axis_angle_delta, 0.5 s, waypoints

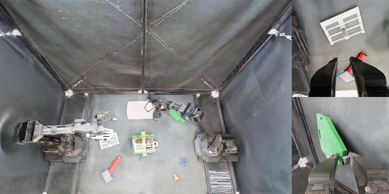R 265 -197 49, -16 -69 -71, 16 69 -70, 16. L 25 246 166, 0 0 -100, 0 -100 0, 21. Camera -208 8 1243, 44 -2 -90, 0 -100 3

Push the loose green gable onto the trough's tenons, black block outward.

right position: -0.3 -0.9 2.7; rotation: -0.28 -0.59 -0.76 0.1; gripper: 0.0
left position: 0.0 0.0 0.0; rotation: -0.10 -0.01 -1.00 0.1; gripper: 2.1
